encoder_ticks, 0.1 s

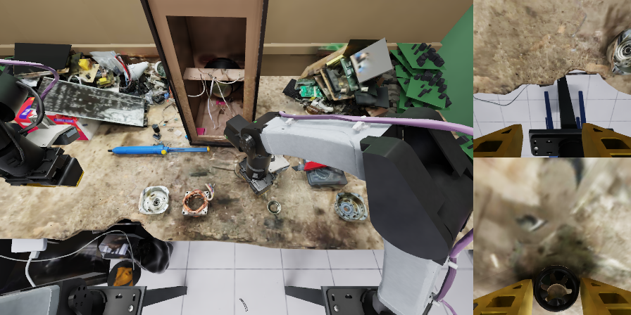R joints 40 122 85 -55 0 97, 295 -61 14, -1 -1 -100, -84 -55 2, 29. L joints 11 83 76 -84 0 11, 228 356 181, -1 0 -100, 0 -100 0, 37. Camera 52 -8 556, 53 0 -85, 0 -100 0
2504,3432,3018,1424,2049,3151,29,2177,2988,2916,1090,2049,2177,37

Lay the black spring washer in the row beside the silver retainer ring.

2487,3340,2987,1362,2050,3142,0,2177,2988,2916,1090,2049,2177,37
